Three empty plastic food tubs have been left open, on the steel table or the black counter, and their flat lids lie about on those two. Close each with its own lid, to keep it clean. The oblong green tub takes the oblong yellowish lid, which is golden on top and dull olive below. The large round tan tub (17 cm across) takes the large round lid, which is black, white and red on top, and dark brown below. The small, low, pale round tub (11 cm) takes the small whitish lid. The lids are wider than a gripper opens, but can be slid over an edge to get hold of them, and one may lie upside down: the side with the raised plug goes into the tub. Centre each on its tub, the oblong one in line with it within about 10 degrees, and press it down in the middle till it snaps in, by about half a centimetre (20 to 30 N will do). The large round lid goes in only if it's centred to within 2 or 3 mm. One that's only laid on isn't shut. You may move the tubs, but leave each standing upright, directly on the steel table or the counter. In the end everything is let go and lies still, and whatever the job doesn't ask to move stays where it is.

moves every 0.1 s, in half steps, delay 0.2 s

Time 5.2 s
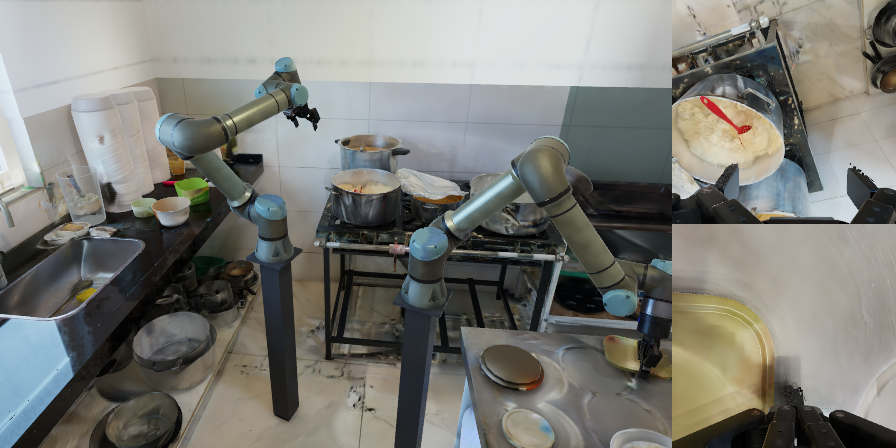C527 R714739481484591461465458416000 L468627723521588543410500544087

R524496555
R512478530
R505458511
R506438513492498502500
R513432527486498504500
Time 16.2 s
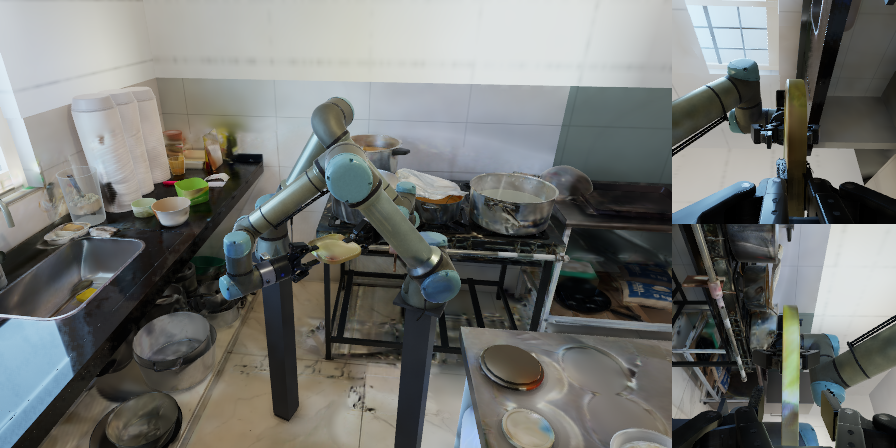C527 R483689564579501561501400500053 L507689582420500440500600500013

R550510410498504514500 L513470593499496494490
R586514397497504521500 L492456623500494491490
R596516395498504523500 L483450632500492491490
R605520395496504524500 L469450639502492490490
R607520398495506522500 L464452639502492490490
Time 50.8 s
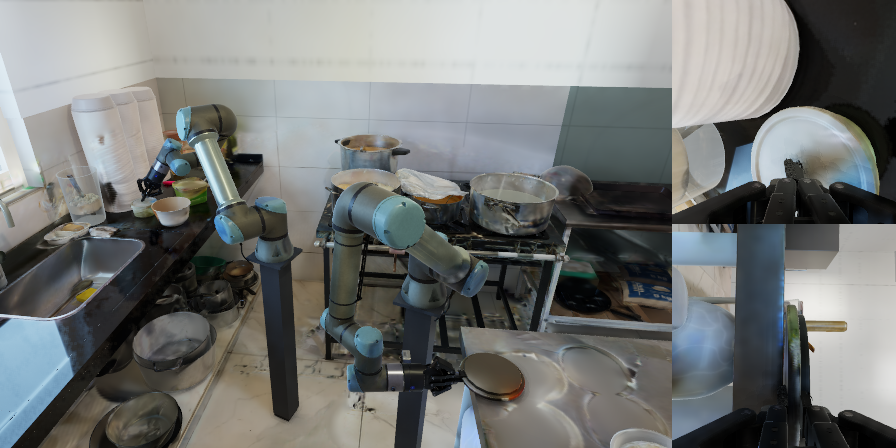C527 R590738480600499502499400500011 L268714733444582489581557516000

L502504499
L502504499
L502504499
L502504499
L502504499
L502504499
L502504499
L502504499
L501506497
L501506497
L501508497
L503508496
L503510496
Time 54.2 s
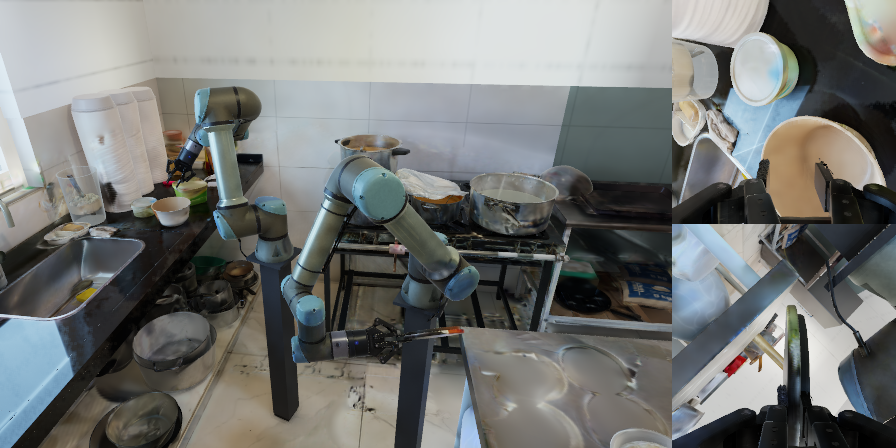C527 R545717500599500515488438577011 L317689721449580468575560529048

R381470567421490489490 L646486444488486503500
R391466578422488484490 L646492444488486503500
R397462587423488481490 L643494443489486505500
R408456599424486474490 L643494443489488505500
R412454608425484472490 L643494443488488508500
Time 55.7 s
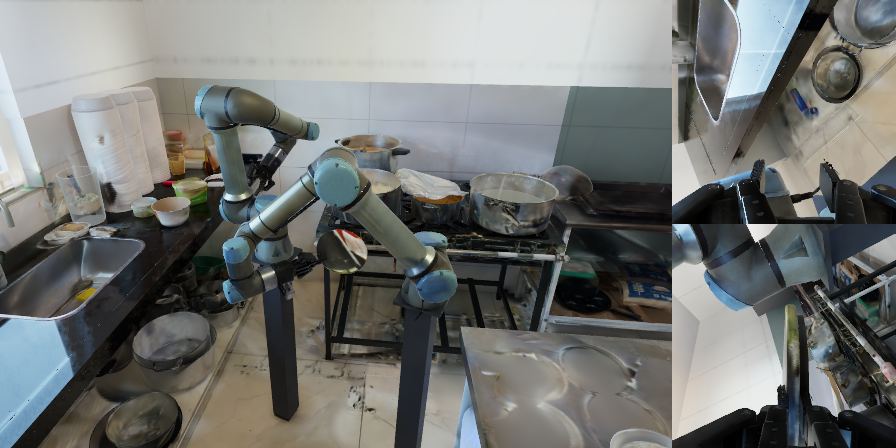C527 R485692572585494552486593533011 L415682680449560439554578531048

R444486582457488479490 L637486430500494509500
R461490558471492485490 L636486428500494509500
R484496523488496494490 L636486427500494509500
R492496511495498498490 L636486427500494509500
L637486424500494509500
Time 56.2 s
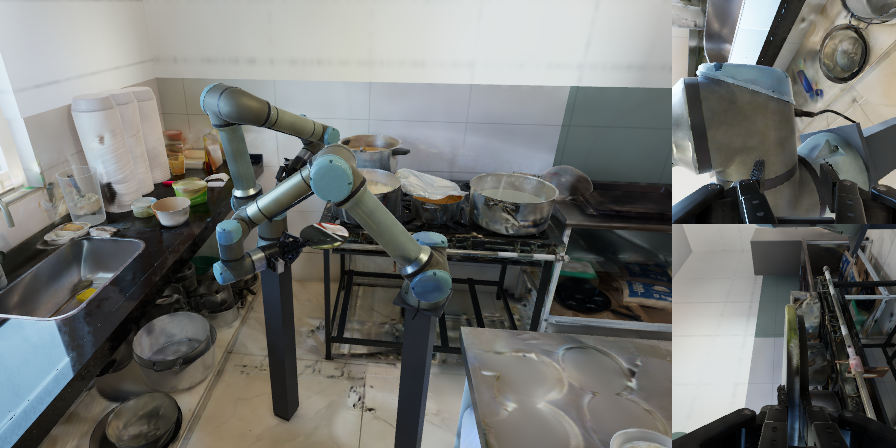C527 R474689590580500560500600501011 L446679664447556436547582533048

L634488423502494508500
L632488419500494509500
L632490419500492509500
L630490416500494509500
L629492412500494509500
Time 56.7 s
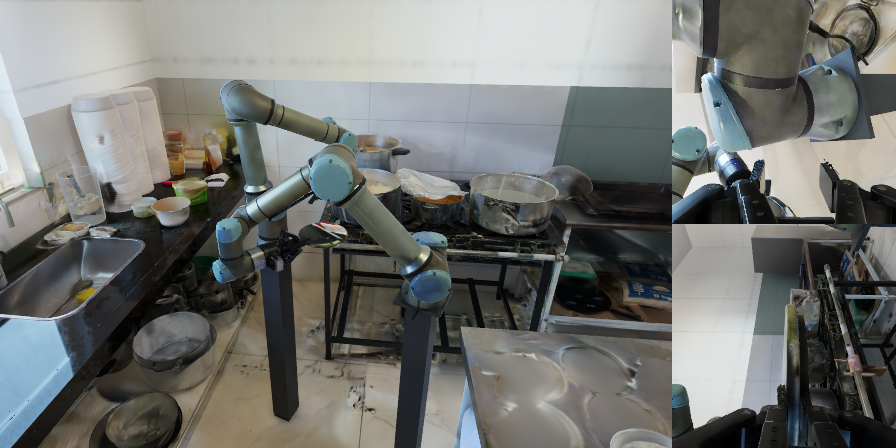C527 R473689590580500560500600500011 L476677647447552433539585535048

L623494408501494511500
L617496407501494511500
L586498426500496509500
L560498445499498507500
L526500476
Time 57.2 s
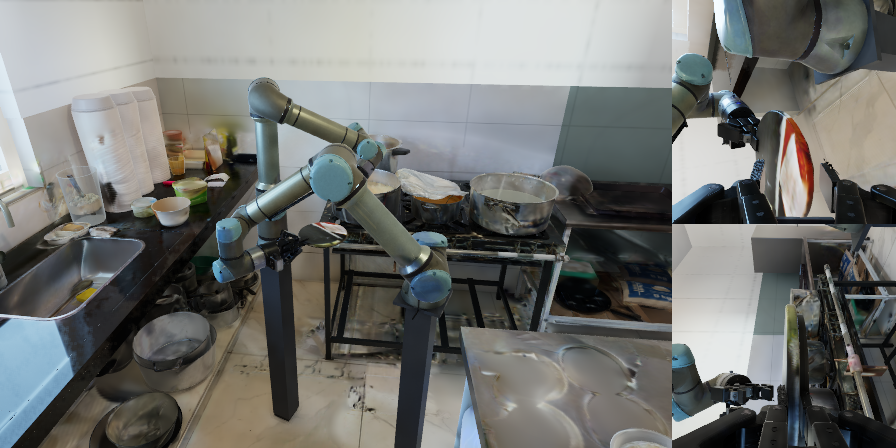C527 R473689589580500561500600500011 L503676627446548431531588537048

L513500490
hold
hold
L498512496490498507500
L496524495479498517500
L490548487456498534500
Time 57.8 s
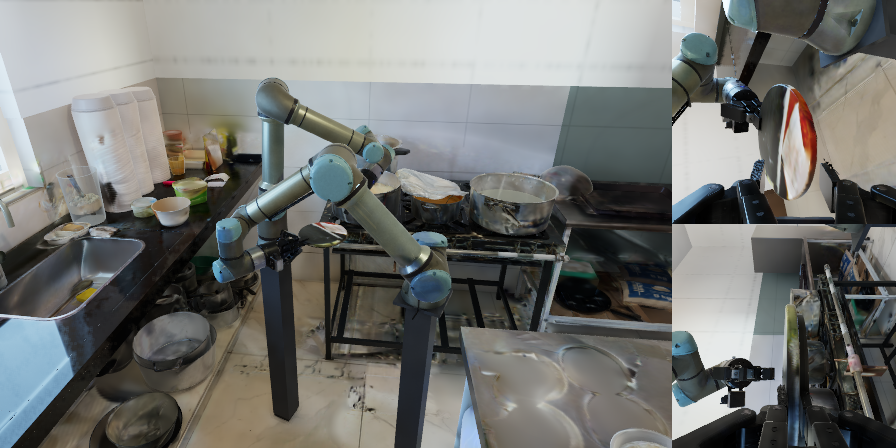C527 R473689589580500561500600500011 L506676624445546430528589536048

L488562484443500543500
L481558469449500537500
L475540461466500525500
L469518457485500511460
L470508461494500505460
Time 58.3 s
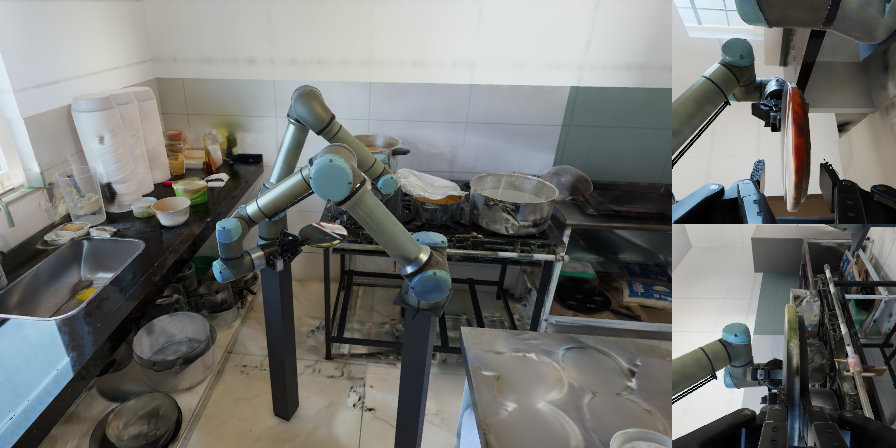C527 R473689589580500561500600500011 L502687619439505421503600504048

L480500476500500500460
L490500489500500500470
L500500500500500500486
L500500500500500500490
L500500500500500500490
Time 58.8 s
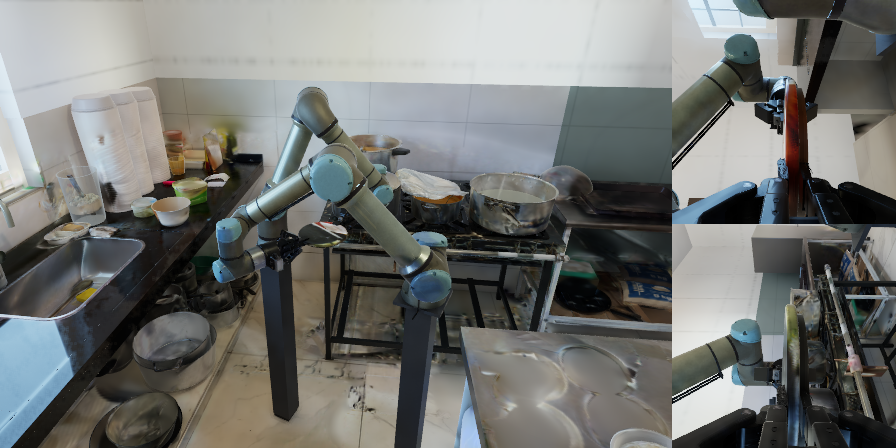C527 R473689589580500561500600500011 L498688614439501421501600501011

L500500500500500500490
R500500500500500500540
R500500500500500500540
R486500489500500500540
R472500478500500500531
R464496453500500500517 L510498515
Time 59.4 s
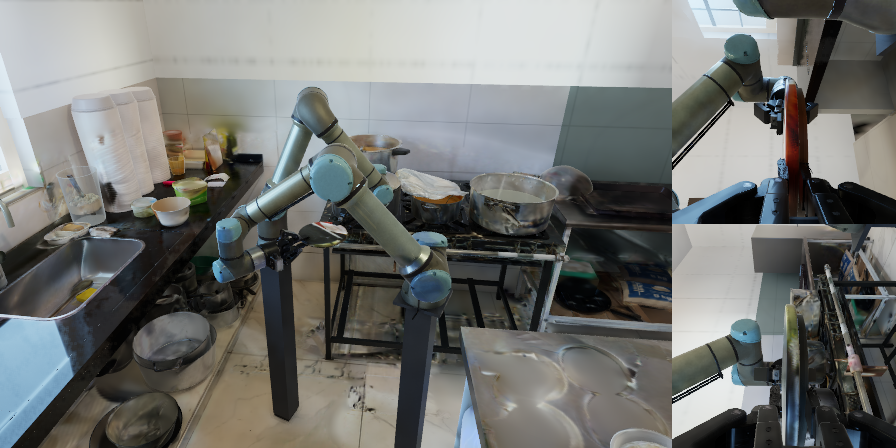C527 R473689589580500560500600500036 L498688614439501421501600501011

R468494438 L519496531
R499484414 L519478568506504488490
R525478404 L513462591510508480490
R548472395 L498444621518510469490
R549470397 L488442628522510467490
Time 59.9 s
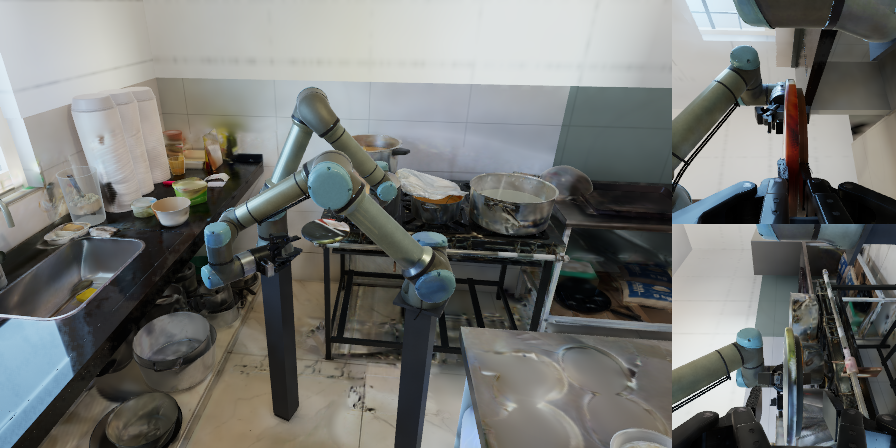C527 R470687574580500560499600500053 L501685624438507422507600504011

R540476417 L472446637525506468490
R530480437 L466452638522504472490
R515490471 L454462637521500479490
R507494488 L445468635520500482490
L430478628515498486490
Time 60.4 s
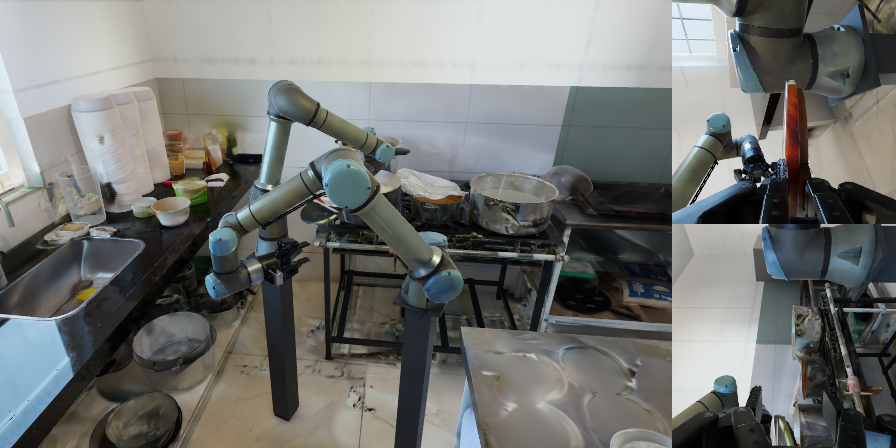C527 R477682557580500561499600500053 L495674654438534429529594519011

L422482626513496490490
L409488616508496494490
L400492612506496495490
L390498599503496496490
L383500593500496500490
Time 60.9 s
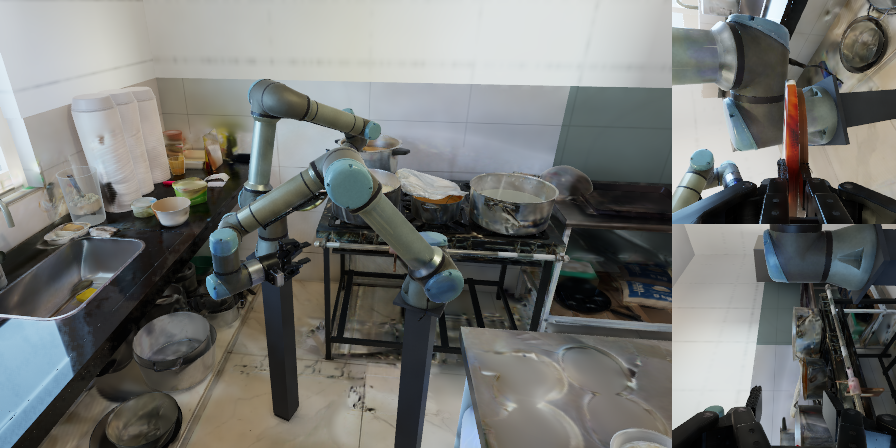C527 R478682557580500561499600500053 L477670681443545431535589529011

L376506579
L371506573497498504490
L366510562495498504490
L361510557494498505490
L359510547494500505490
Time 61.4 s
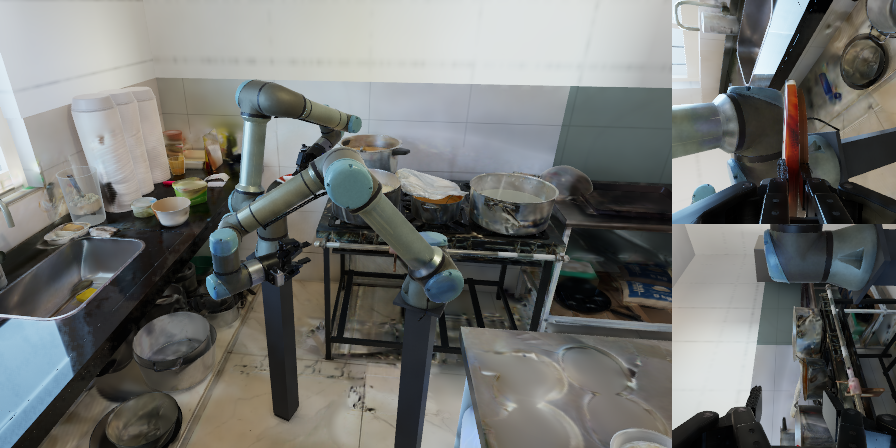C527 R478681557580500561500600500053 L449671700444543429533590529011

L356510542495502504490
L355512536496504506490
L354514534496504506490
L355516531496506506490
L353516530498508505490
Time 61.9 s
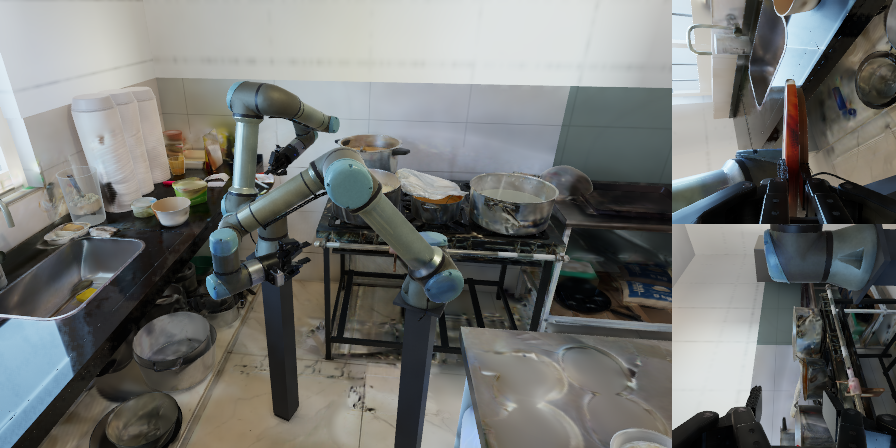C527 R478681557580500561500600500053 L417674709441538429530592525011

L353518530501510506490
L353520530501510506490
L355524531501510506490
L355526531501510506490
L355526531501512506490
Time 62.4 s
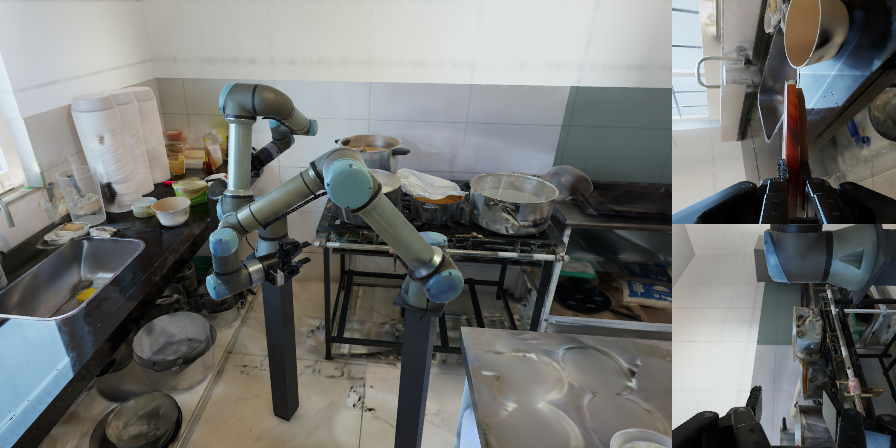C527 R478681557580500561500600500053 L383678716434535433527594522011

L355528531501512506490
L356530529498512505490
L355530525498510505490
L357530517496510506490
L361528511496508506490
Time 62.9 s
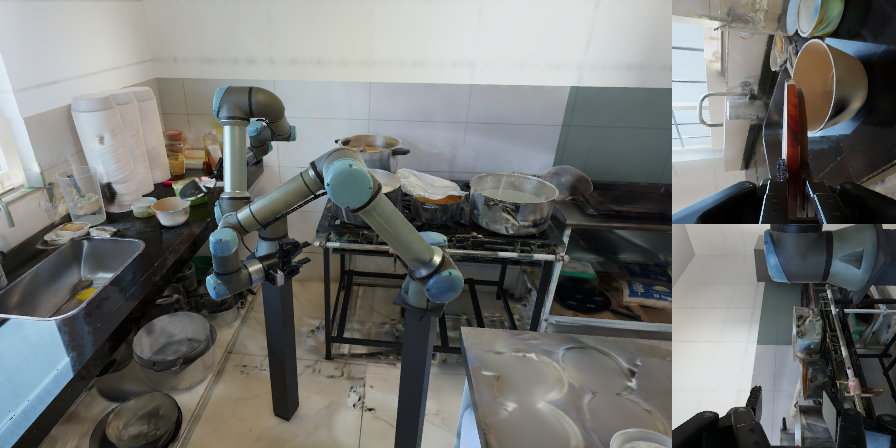C527 R478681557580500561500600500053 L351684723427531439525595520011

L394522506495506504490
L426514502
L468506502
L487502500
hold
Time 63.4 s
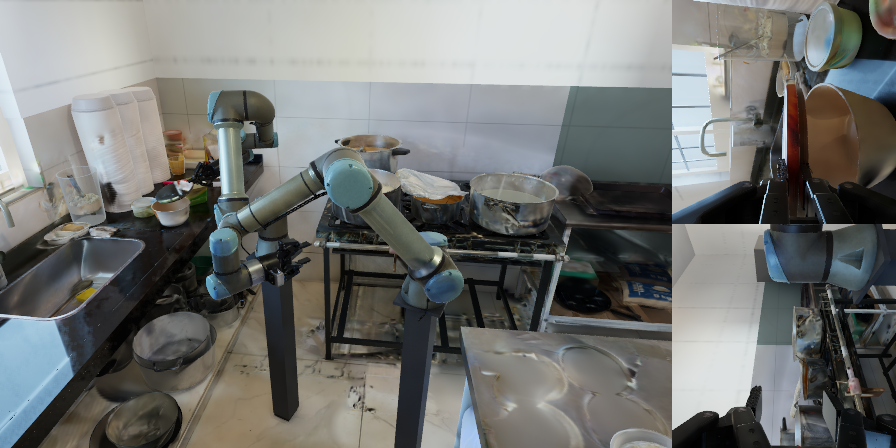C527 R478681557580500561500600500053 L329689724424528442523596517011

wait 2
L496514495496500506490
L490528489492502511490
L484546485488502517490
L483552484488500517490
L488546488491500513490
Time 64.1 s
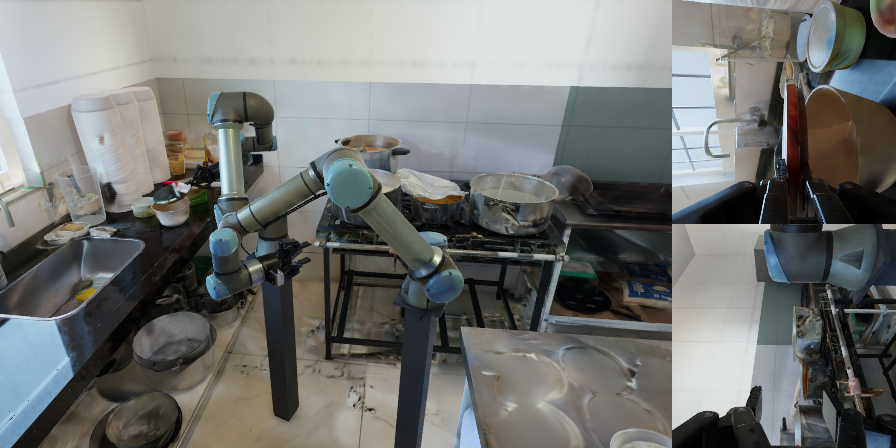C527 R478681557580500561500600500053 L327693723422522441517598513011

L493534494495500509490
L496518497
L494512496
L491504495
L490504494
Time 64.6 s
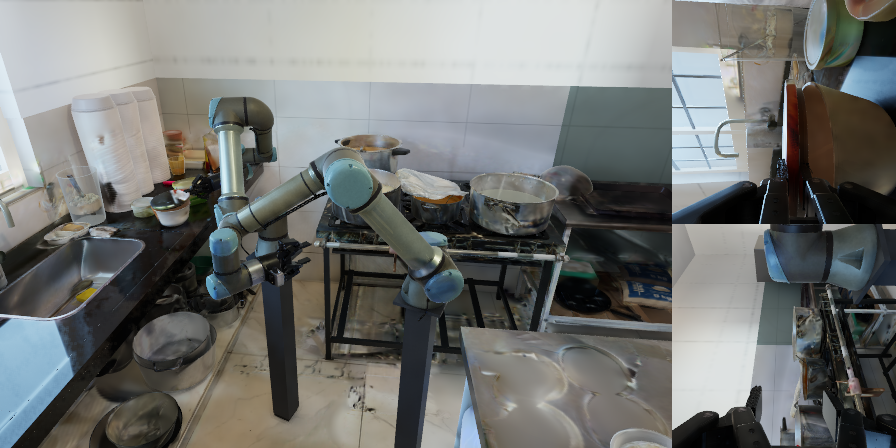C527 R478681557580500561500600500053 L326700721421514441511599509011

L496504495
L498502496
L499500498500500500514
L500500500500500500512
L511498508500500500512
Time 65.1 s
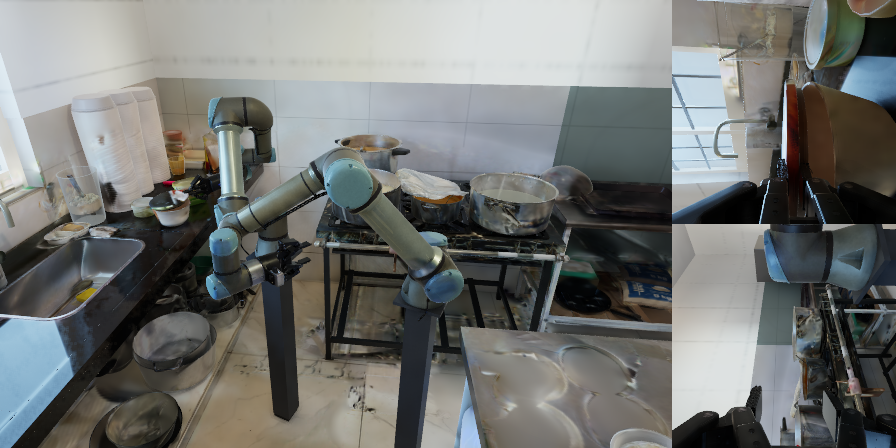C527 R478681557580500561500600500053 L325700721421514441511599508011

L522498518
L535498528501500497500
L539498530
L524488517513500481500
L504478505527500467500
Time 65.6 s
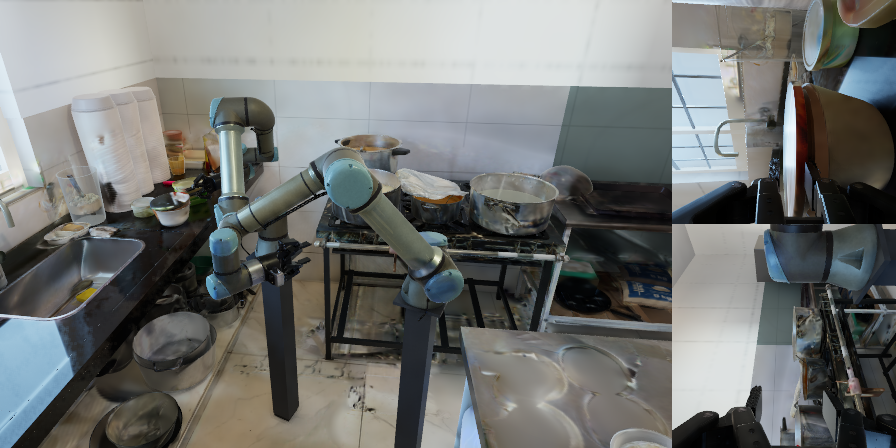C527 R478681557580500561500600500053 L330700724421515441512599509023

L485470487539500451500
L477470484541500447500
L456480468540500445477
L438492454538500449477
L418508435534500455478
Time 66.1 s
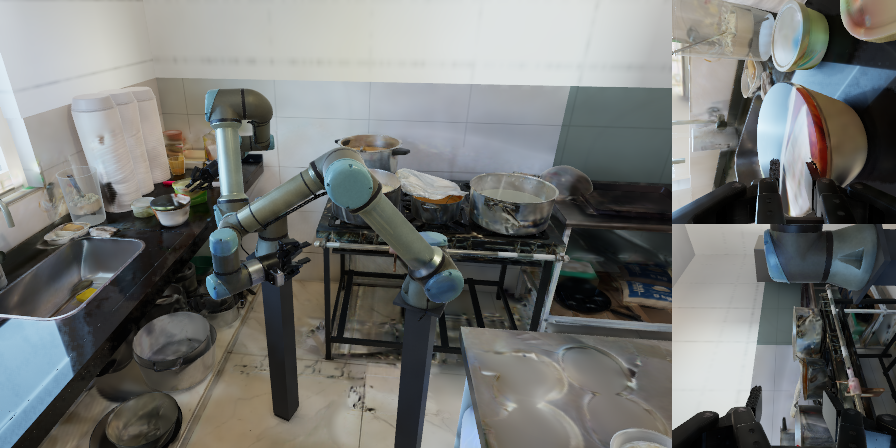C527 R478681557580500561500600500053 L327695723433555450543584533022

L411516429531500459494
L429516443523500469500
L449510462517500479500
L478500486507500492500
L488498494
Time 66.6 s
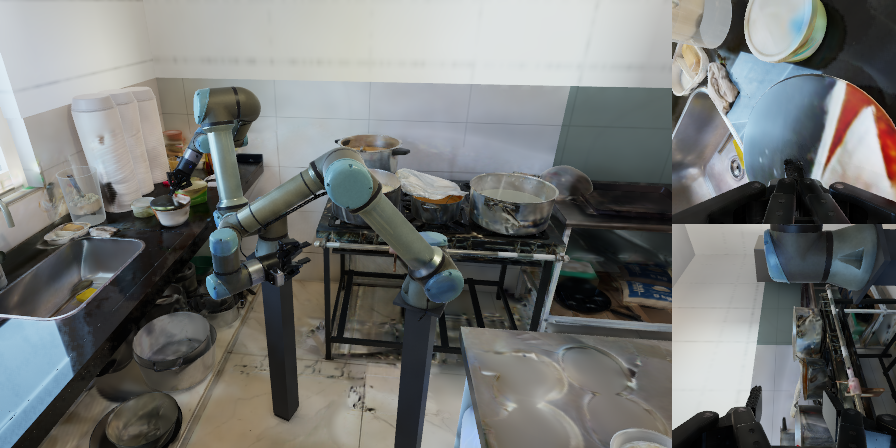C527 R478681557580500561500600500053 L311698710453581464564559549000

hold
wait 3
L503504501
L503510501
L503514501
L502512499
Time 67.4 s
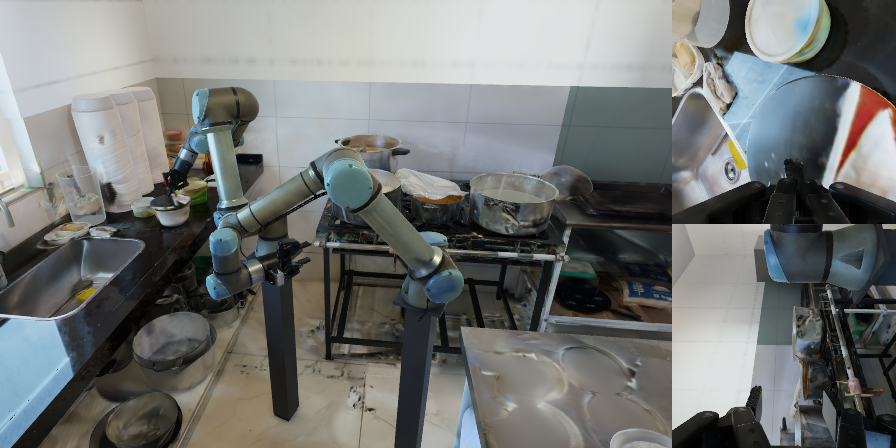C527 R478681557580500561500600500053 L310698709454582465565558550000

L503510501
L504510500
L504510503
L503510501
L502508499
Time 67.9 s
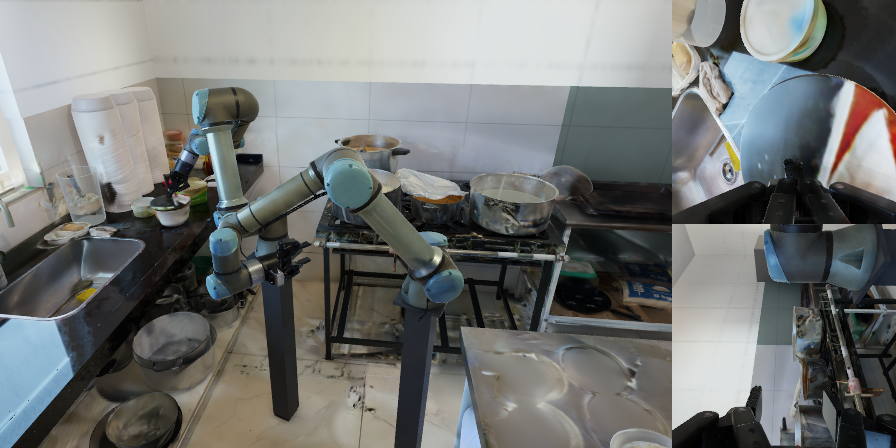C527 R478681557580500561500600500053 L310700710454582465565558549000

L502508499
L502508499
L500508500
L500508500
L500508500
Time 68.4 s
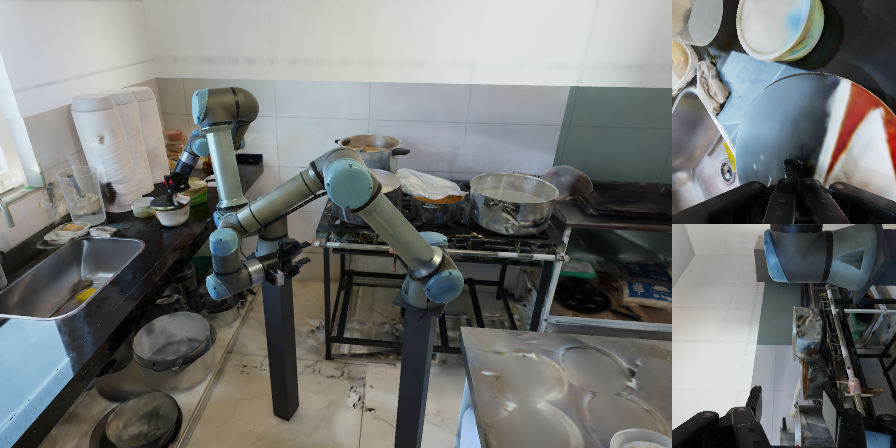C527 R478681557580500561500600500053 L310702710454582465565558549000

L500506500
L501506497
L501506497
L501506497
L502506499
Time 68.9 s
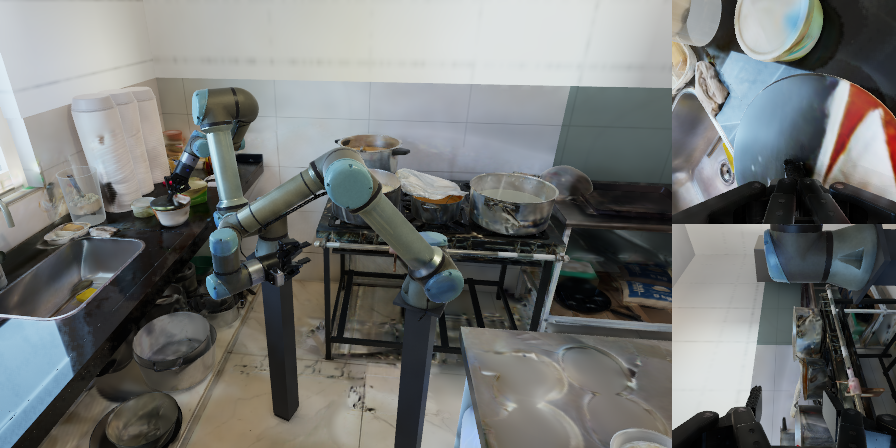C527 R478681557580500561500600500053 L310703710454582465565558550000

L501506497
L501508497
L499506498
L500506500
L500506500
L500506500
